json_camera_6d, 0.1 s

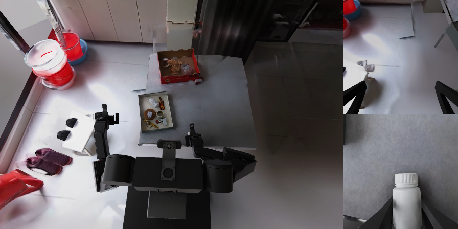R 127 157 1314, -10 -4 99, 99 -13 9, 34. L -407 -1 1302, 0 -40 92, 100 4 2, 99. Camera 1255, 1 -47 -88
{"right": {"position": [0.127, 0.157, 1.314], "rotation": [-0.123, -0.991, -0.050, 0.988, -0.127, 0.091], "gripper": 0.034}, "left": {"position": [-0.407, -0.001, 1.302], "rotation": [0.045, -0.915, -0.401, 0.999, 0.039, 0.022], "gripper": 0.099}}

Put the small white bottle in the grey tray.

{"right": {"position": [0.126, 0.158, 1.313], "rotation": [-0.124, -0.991, -0.054, 0.987, -0.129, 0.092], "gripper": 0.000}, "left": {"position": [-0.407, -0.001, 1.302], "rotation": [0.045, -0.915, -0.401, 0.999, 0.039, 0.022], "gripper": 0.099}}
